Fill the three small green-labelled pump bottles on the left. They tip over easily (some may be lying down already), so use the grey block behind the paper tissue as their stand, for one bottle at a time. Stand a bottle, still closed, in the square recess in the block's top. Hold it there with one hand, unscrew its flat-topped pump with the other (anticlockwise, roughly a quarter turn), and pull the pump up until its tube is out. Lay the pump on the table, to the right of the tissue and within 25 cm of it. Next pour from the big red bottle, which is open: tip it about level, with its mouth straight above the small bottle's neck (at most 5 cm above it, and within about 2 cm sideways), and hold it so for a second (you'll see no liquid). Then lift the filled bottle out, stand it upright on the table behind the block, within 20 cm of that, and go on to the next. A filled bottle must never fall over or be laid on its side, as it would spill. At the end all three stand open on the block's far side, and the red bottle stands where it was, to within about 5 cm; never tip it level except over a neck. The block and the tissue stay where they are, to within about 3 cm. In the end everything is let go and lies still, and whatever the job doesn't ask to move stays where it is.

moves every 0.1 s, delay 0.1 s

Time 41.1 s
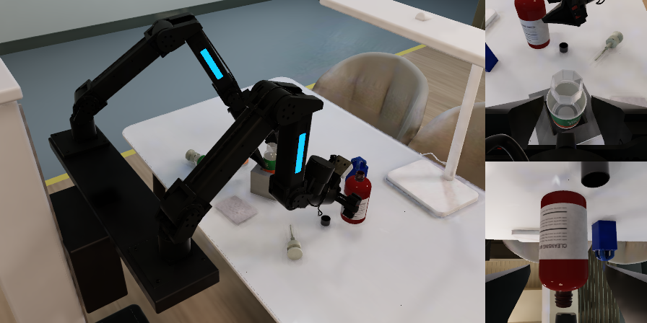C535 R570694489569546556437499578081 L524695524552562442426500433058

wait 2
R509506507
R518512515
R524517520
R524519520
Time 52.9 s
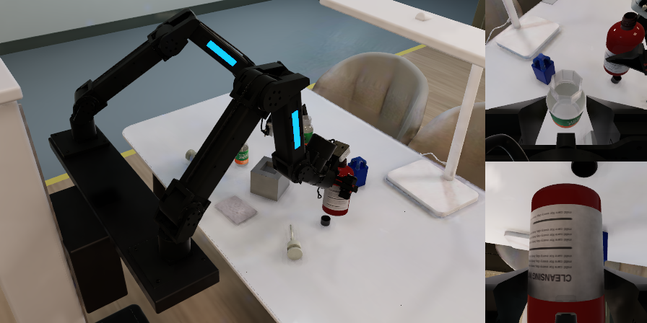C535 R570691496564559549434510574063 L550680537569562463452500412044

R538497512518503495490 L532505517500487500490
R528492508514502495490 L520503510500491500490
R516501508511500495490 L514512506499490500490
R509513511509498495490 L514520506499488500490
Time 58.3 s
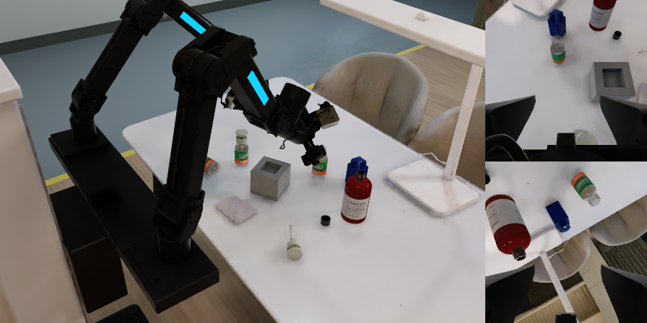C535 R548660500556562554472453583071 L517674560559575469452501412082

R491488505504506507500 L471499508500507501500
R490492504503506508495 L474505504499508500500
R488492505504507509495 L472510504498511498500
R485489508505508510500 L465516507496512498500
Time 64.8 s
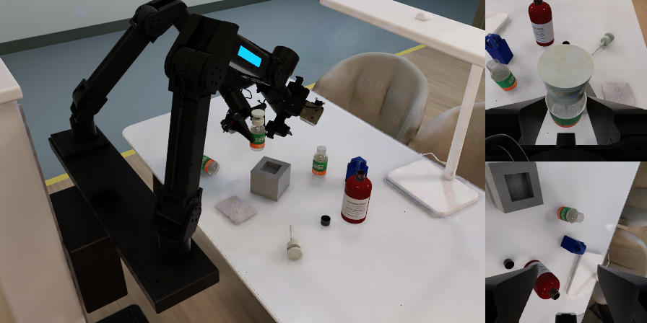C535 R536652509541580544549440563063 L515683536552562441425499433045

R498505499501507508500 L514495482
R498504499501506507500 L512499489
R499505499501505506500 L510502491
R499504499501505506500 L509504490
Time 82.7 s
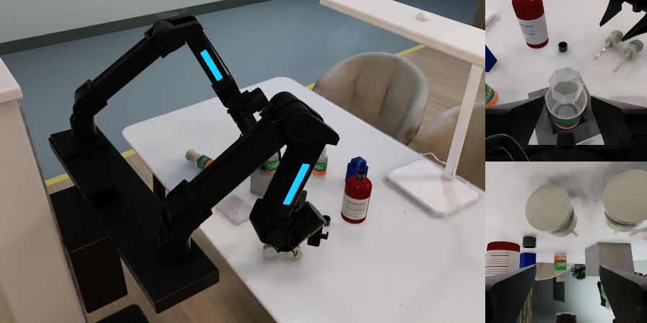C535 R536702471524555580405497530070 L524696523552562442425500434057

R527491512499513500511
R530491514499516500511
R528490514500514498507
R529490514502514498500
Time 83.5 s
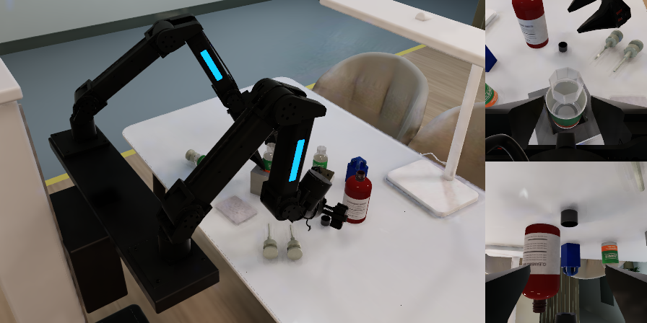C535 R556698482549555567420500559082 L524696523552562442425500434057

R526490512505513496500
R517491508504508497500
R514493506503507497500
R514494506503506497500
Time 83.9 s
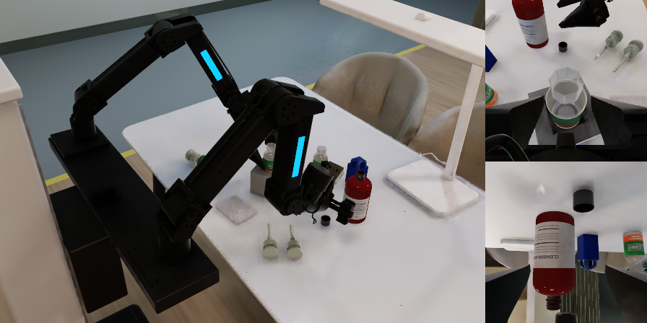C535 R563696485559552562428500569082 L524696523552562442425500434057

R514493507503506496500
R512493506503505497500
R510493505503505497500
R510493505503504497500
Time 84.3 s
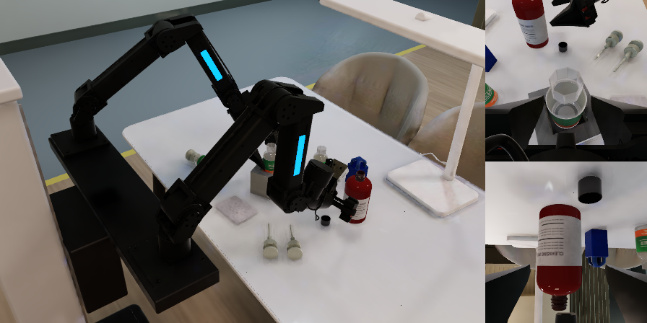C535 R567695487564549559433500574082 L524696523552562442425500434057

R509494504502504498500
R510494504502504498500
R508495504502504498500
R505496502502502498500
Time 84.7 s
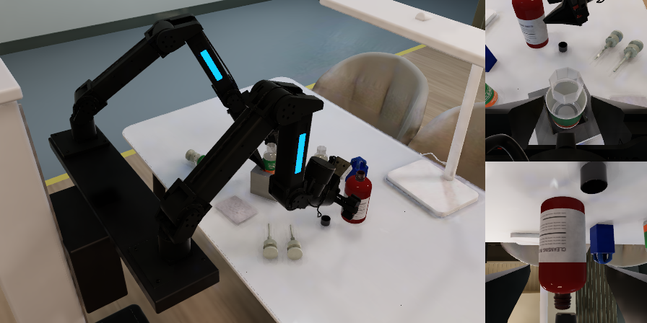C535 R569695488567548556436499577082 L524696523552562442425500434057

R502497501
R503496501
R503495501
R503495501
R503495501
R503495501
R503495501
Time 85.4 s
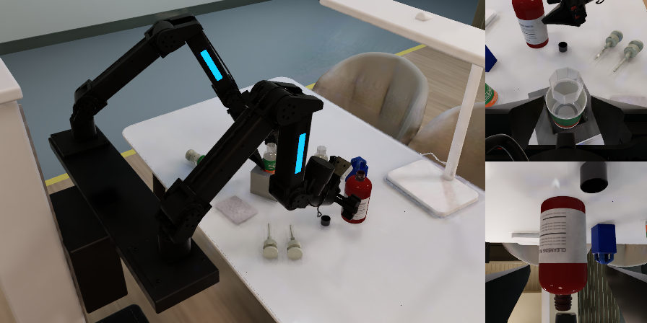C535 R570695489568548556437499577082 L524696523552562442425500434057

R502496500
R501498500
hold
hold
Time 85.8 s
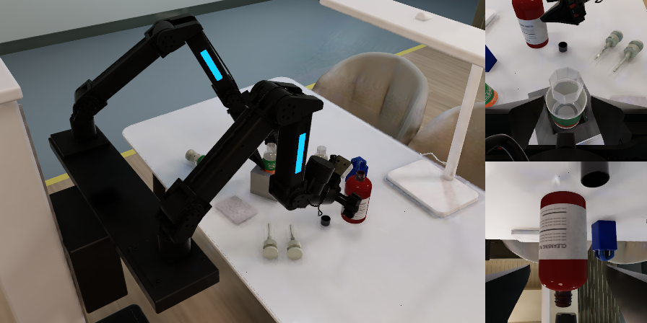C535 R570694489569546556437499577082 L524696523552562442425500434057

hold
R510506507
R519511514
R523516519
R524519520
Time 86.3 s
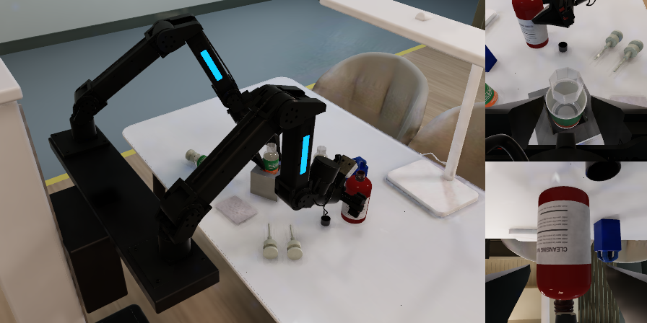C535 R575696493569545557437499578082 L524696523552562442425500434057

R523520520
R513514511499500501468
R503507503499500501468
R499502501499500501479
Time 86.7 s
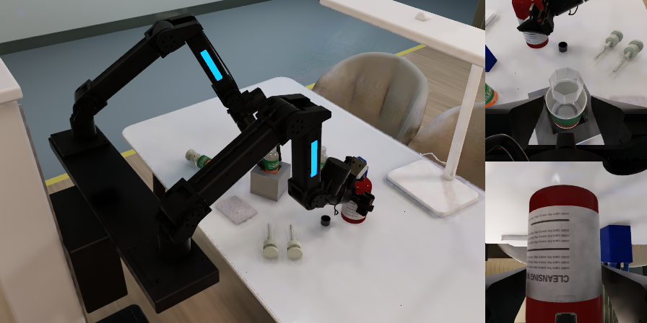C535 R583701498569545556437499578067 L524696523552562442425500434057

R499502501500500501487
R499502501500500501487
R499502501500500501487
R498487501
R498473501
R483463502495497500490
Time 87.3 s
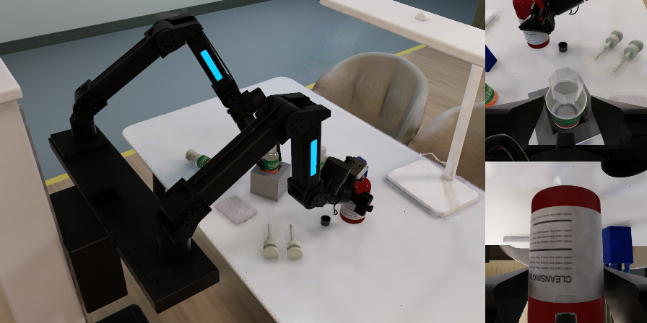C535 R582701497568548555438499578063 L524696523552562442425500434057

R472451505493494497490
R467457509492492495490
R467471509492492496490
R468482504490494497490
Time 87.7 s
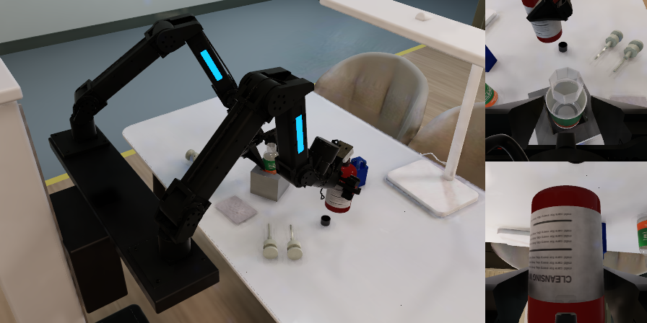C535 R569691498562557554432505573063 L524696523552562442425500434057

R482485502494496496490
R483481505495496495490
R477479506494495495490
R470478506492494496490
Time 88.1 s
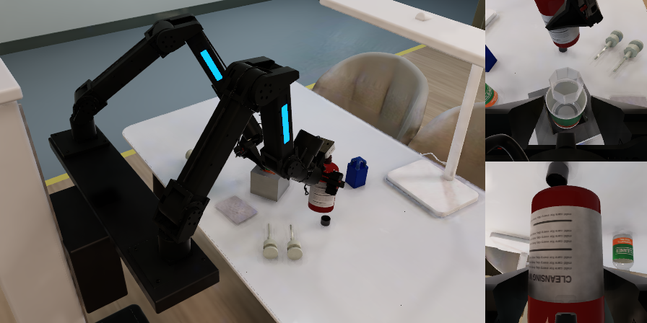C535 R557690497558564549428513568063 L524696523552562442425500434057

R480482508496495497490
R482483505496496497490
R477482503494496496490
R470481504492494496490
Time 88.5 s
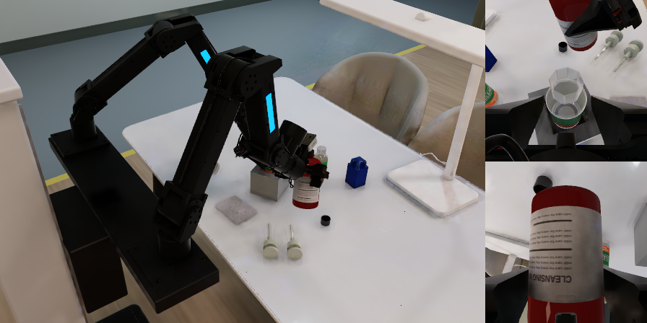C535 R546687497554570546423520561063 L524696523552562442425500434057

R480484507496495497490
R481485506493495497490
R477484505490495497490
R476484507491494497490
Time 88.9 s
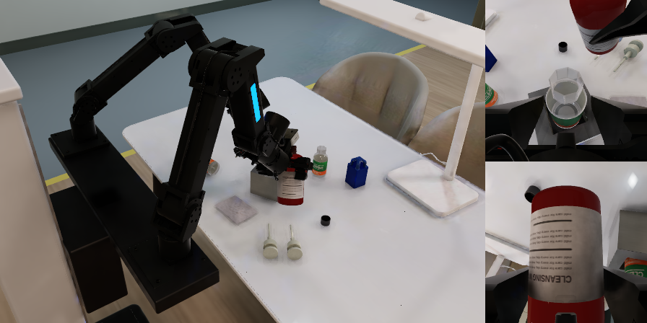C535 R535685498551576541419526552063 L524696523552562442425500434057

R483487511490493498490
R491489512486493498490
R500490514483492498490
R503494515482490499490
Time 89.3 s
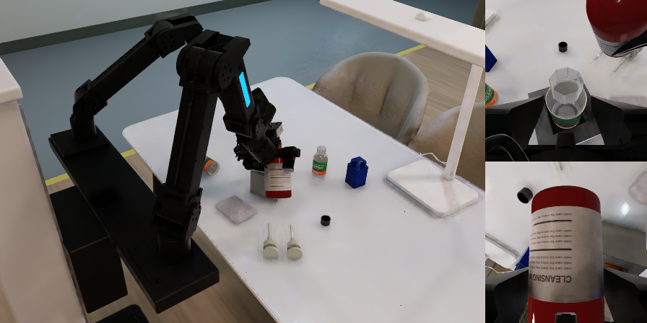C535 R527683501546583533414533538063 L524696523552562442425500434057

R506497511481490499490
R507496510481490499490
R506495510481490499490
R505494508481490500490
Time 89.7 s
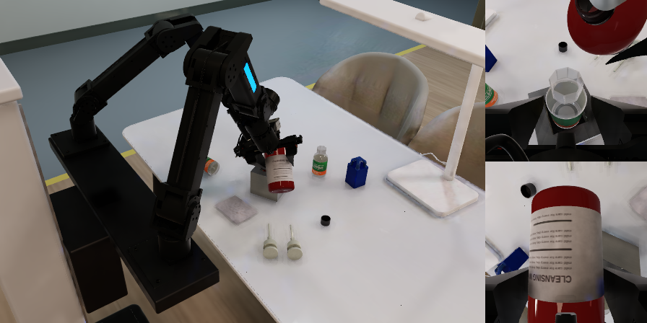C535 R528684506540590518409537519063 L524696523552562442425500434057

R505493504480489500490
R505492501480489500490
R506490498480489499490
R506489497480489499490
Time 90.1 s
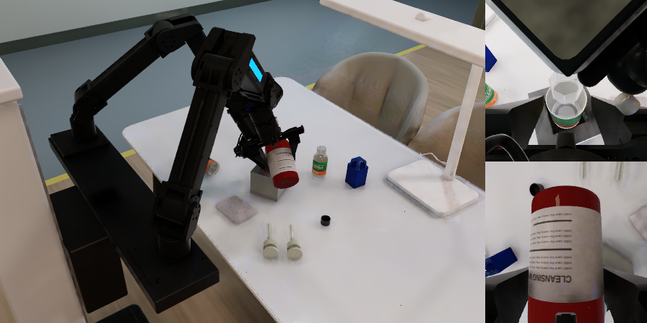C535 R529684509536593501407536498063 L524696523552562442425500434057

R506488496479489499490
R507487495479489500490
R507486494478489500490
R507485492478489500490
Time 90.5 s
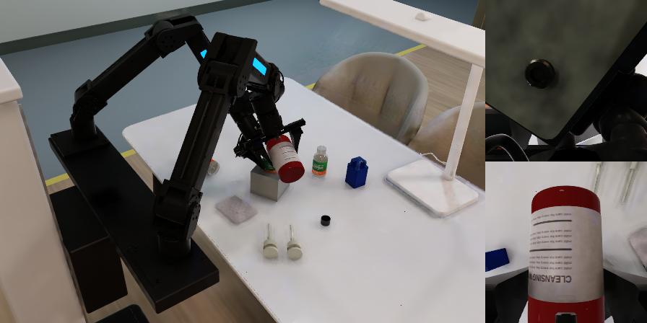C535 R530682510535592484407531478063 L524696523552562442425500434057

R506484492477488500490
R506484491477488500490
R505487491484492499490
R503489491491496499490
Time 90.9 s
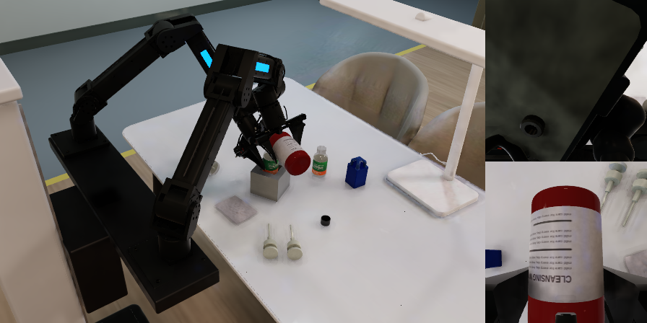C535 R532679509536588468411522461063 L524696523552562442425500434057

R503490494495498499490
R503491496497498498490
R503493495497498498490
R503493495497498498490
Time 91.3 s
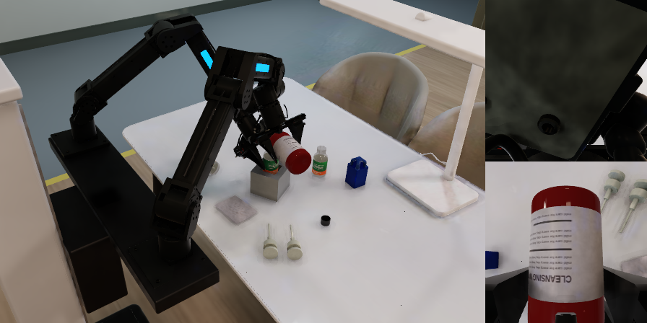C535 R532679509535587466411520459063 L524696523552562442425500434057

R504490496497498498490
R504490496497499498490
R504490496497499498490
R503492496497499498490
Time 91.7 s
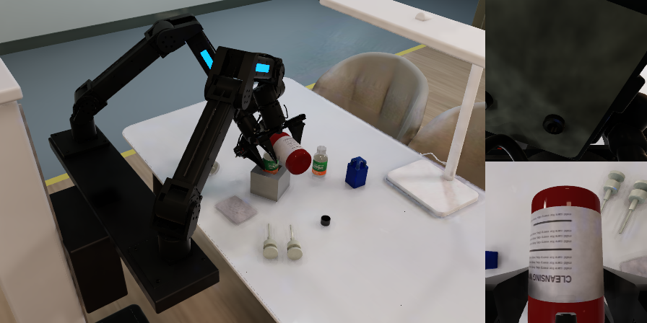C535 R532679509535587466411520458063 L524696523552562442425500434057

R503493495497499498490
R503492495497498498490
R503492495497498498490
R503492496497499498490
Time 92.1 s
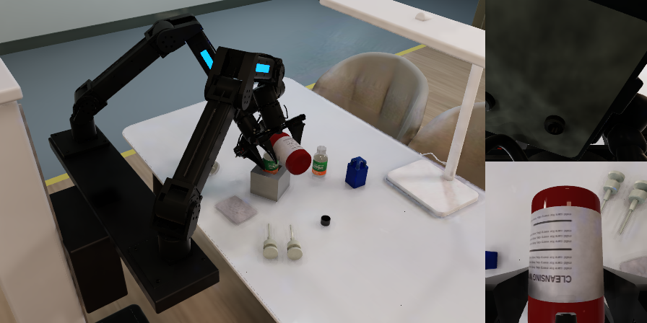C535 R532679508535587465411519458063 L524696523552562442425500434057

R504491496498499497490
R504491496498499497490
R504491496497498498490
R504489497498498498490
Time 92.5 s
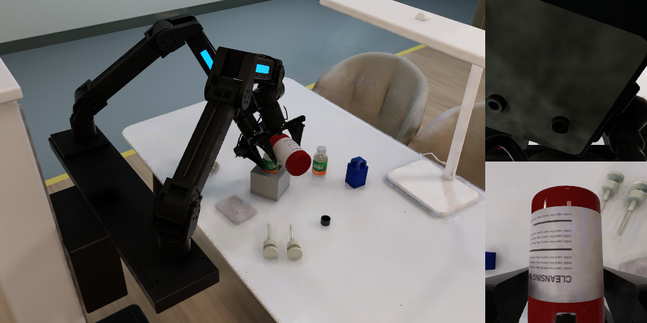C535 R532679508535587465411519458063 L524696523552562442425500434057

R504489496498499498490
R503490496498499498490
R503490496498499498490
R503490496498499498490
R504490496498499498490
R504489497498499498490
R504489497498499498490
R503490496498499498490
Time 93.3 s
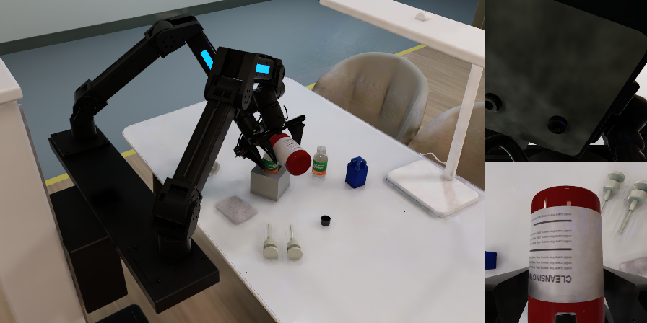C535 R532679508535587465411519458063 L524696523552562442425500434057

R503491495497499498490
R503491495497499498490
R503490496498498498490
R503490496497498498490
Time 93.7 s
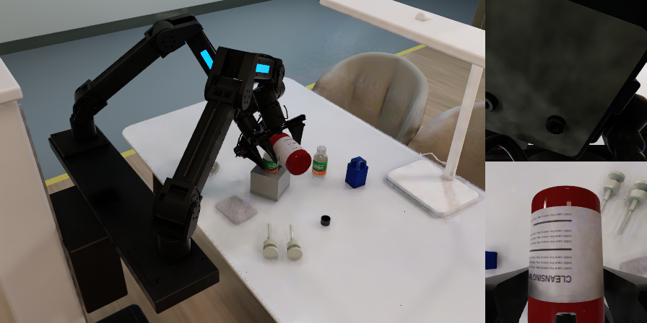C535 R532679508535587465411519458063 L524696523552562442425500434057

R503490496498499498490
R502491497502501497490
R501495497506503497490
R500496499513507496490
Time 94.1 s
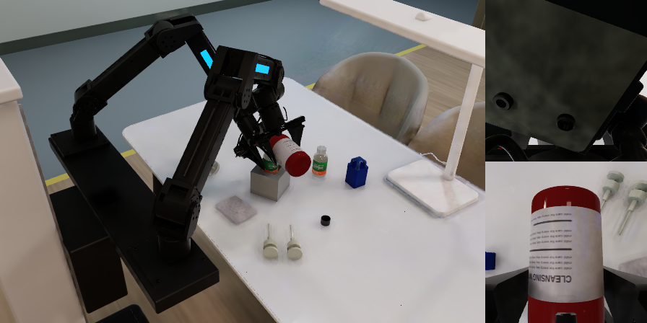C535 R531680508535587466411520459063 L524696523552562442425500434057

R500497502518509496490
R500498503520510496490
R500498505520510496490
R500497505520510495490
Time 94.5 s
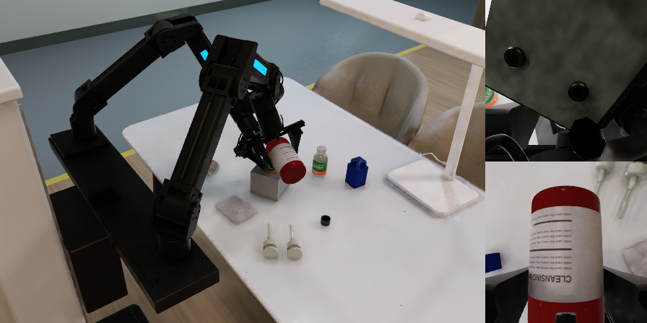C535 R529683507534592480408529474063 L524696523552562442425500434057

R501497506521511495490
R502495506521511496490 L500500500500500500473
R503494506522511496490 L500500500500500500473
R503492504522511495490 L500500500500500500484
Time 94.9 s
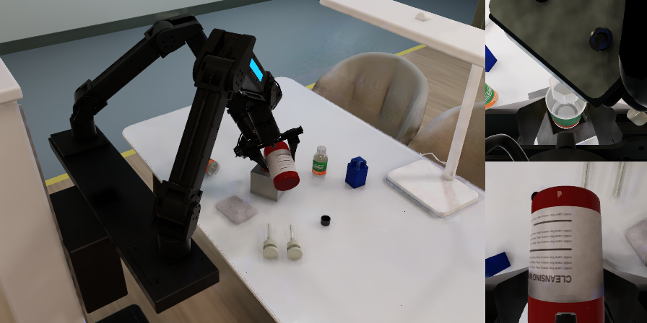C535 R528685506536593497407535494063 L524696523552562442425500434046

R503491503522511495490 L500500500500500500487
R504490501522511495490 L500500500500500500487
R505488500523511495490 L500500500500500500487
R505486498523511495490
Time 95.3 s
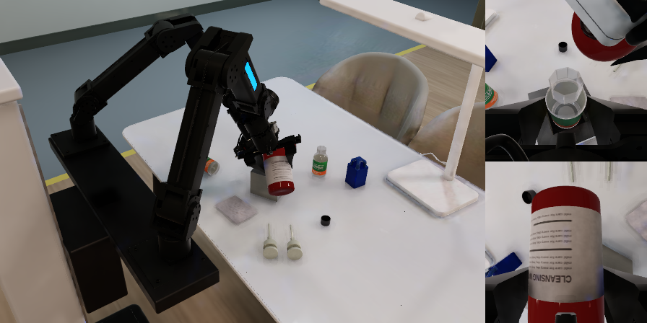C535 R526686503539591514408537514063 L524696523552562442425500434045

R505485498524511495490
R508485499524511495490 L500489500
R511485500524511495490 L501478499
R524486502525511495490 L502469499
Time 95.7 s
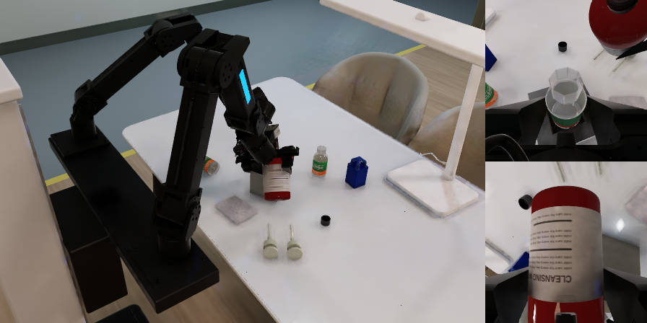C535 R526685499544585529413534535063 L523694523552563442425500433045

R536488504525511494490 L502467499
R545489507522510494490 L506476504499498501490
R546491509519507494490 L511483510499496501490
R544492510517506495490 L513487514499495500490
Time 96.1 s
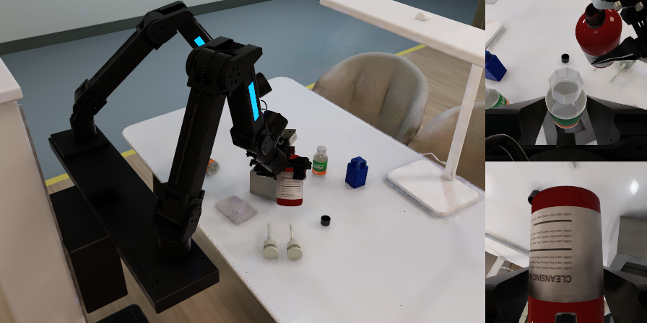C535 R537686496552575540420526554063 L525684524553562442426501433045

R530489511513503495490 L508492511500496500490
R531488511513503495490 L513496516500494500490
R537490511514504495490 L521498522499492500490
R546491509516506495490 L527499530500490500490
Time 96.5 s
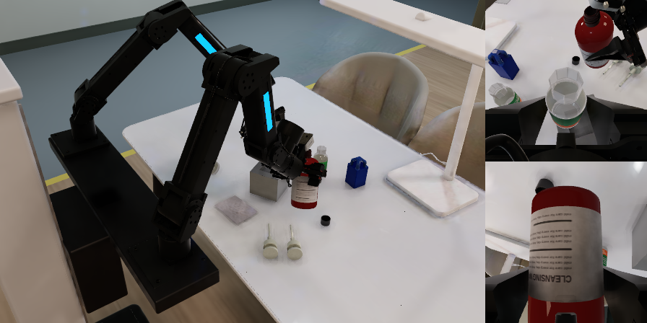C535 R547688497555570546423520561063 L530681529557562446431501428045

R534488507512505495490 L517501521500493500490
R532487509513504495490 L515505519499493501490
R537489510514504495490 L520508521499491500490
R545490508516505495490 L524511528499489500490
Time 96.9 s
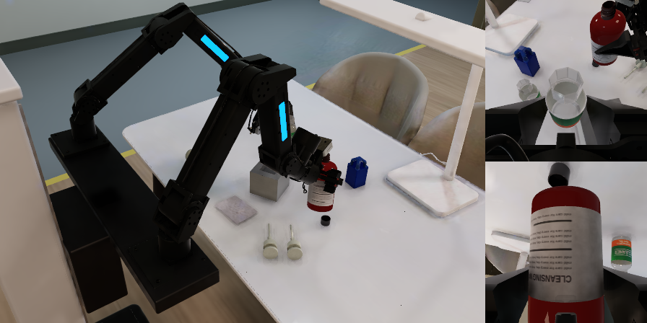C535 R559690497559564550428513568063 L538681538562562452438501421045

R534487505512504494490 L517506521500492500490
R532489507512503494490 L516511518500492499490
R535492511514503494490 L518519518499491499490
R542495509515505494490 L521526522500489499490
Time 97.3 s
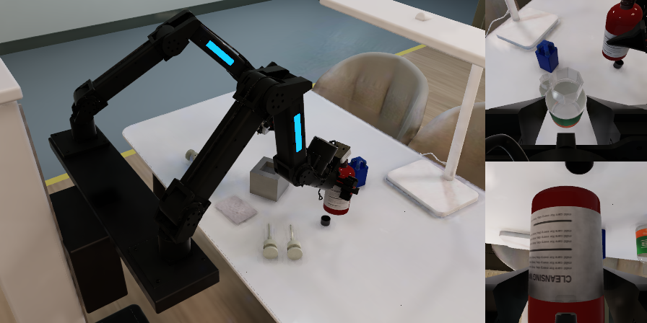C535 R571693497563557553433506574063 L545685546567562460448501415045

R532490504511504494490 L513517516500492500490
R520499505508502494490 L513516515500492499490
R513511509507500495490 L516521516500492498490
R510518509506499496490 L516529517500491499490
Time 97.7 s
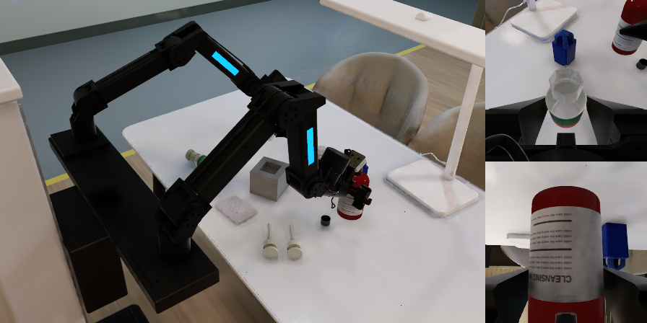C535 R580698497567552553438501578063 L550693552571562467457501410045

R510508506505500495490 L510522512500493500490
R505501503503500497490 L506516507500496499490
L506514505500498498490
L504516504
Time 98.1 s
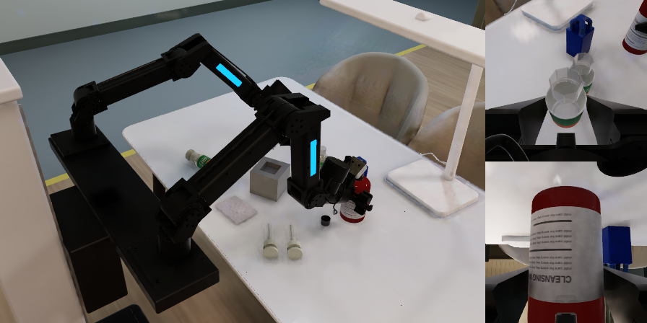C535 R582701499569546556437500578063 L553702555573563472464501407045

L502516503
L503511503500499498490
L503508503
L503507502
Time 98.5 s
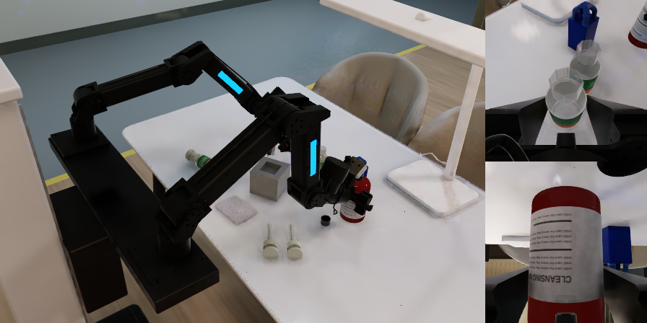C535 R582701499569546556437500578063 L554708556573563473465500406045

L503507502
L503507502
L502507502500499499490
R500501501500499500521 L501504502500499499523
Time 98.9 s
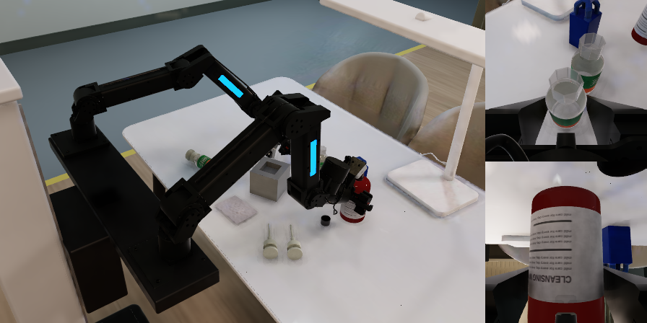C535 R582701499569546556438500578063 L554711556573562473465500406045

R500500501500499500521 L502502502500499499523
R500500500500500500515 L501501501500499499516
R501498500 L500502501
R501498500 L499504501
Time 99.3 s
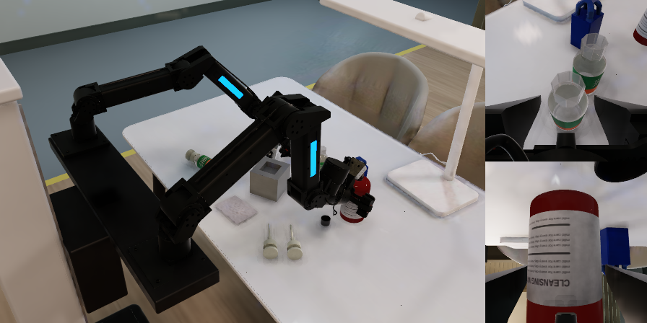C535 R582702499569546556437499578081 L554711556574562473466501406066

R501498499 L501502501
R502498499
R502498499 L500502501
R502498500 L499504500
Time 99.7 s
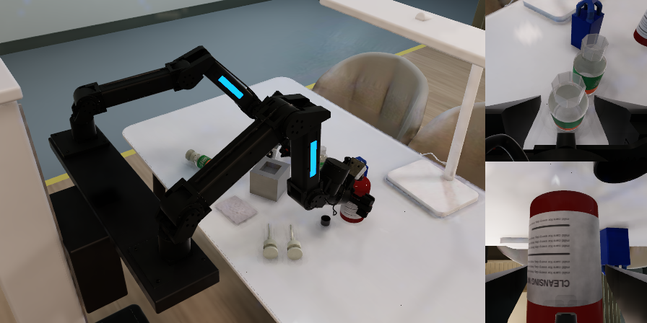C535 R582702499568546556437499578081 L555710557574561474466501406066

R502498500 L499504500
R502498499 L499503501
R501498499 L500503501
R501498500 L500503500
R501498500 L499503500
R502498499 L499504500
R502497499 L499503500
R502497499 L500502501
R502498500 L500502501
R502498500 L500502501
R502497499 L500503501
R502498499 L500503501
R501498500 L500502501
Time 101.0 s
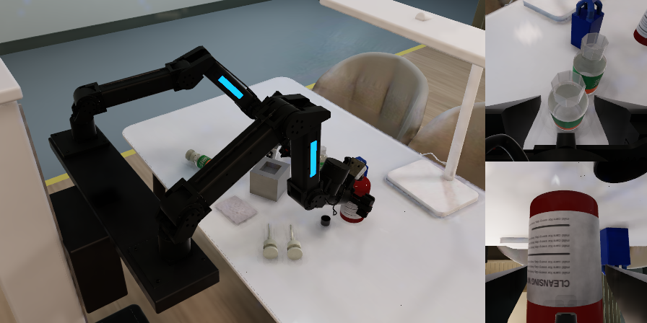C535 R582702499568546556437499578081 L555711557574561474466501406066

R502497500 L499503500
R502498499 L499503500
R492489491 L494489502
R482481483 L489474504
R480470482 L488469506504503499500
R482465484502501498500 L489472506507506497500
